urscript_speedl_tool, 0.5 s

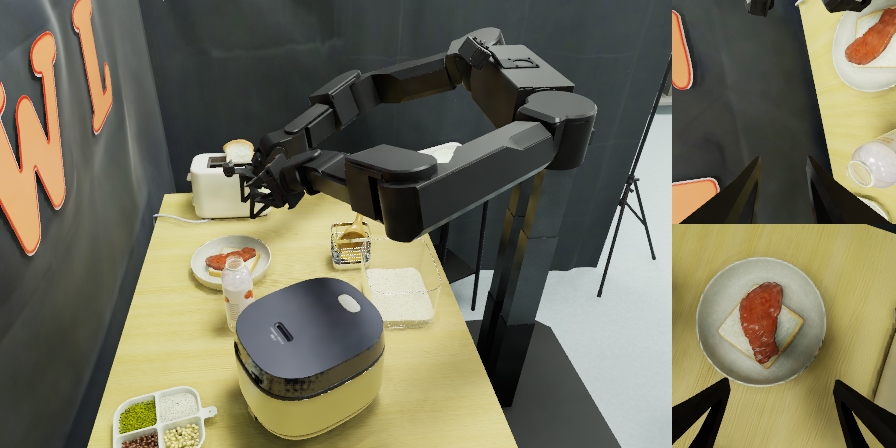R -224 765 1198, -42 89 -17, -39 -1 92, 81. L -172 605 1007, -83 47 30, 44 88 -16, 35. Camera 922, 0 56 83, 100 0 0

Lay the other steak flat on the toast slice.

speedl(in_tool([-0.010, 0.017, -0.049, 0.00, -0.01, 0.00]), a=5) # right
rq_move(46) # right
speedl(in_tool([0.000, 0.000, 0.000, 0.00, 0.00, 0.00]), a=5) # left
rq_move(163) # left
